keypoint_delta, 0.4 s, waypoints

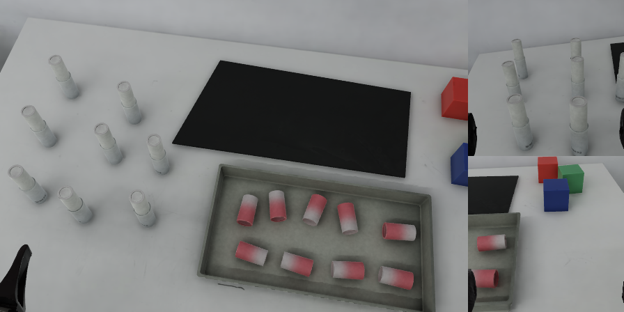R 303 544 39, 20 32 93, 98 1 -21, 89. L -288 516 153, 16 19 97, 98 9 -18, 87. Camera 681, 0 88 47, 100 0 0

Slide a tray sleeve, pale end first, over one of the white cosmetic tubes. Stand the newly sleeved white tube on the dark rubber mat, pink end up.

R492460562494568455432619436 L510511554470541486558530488
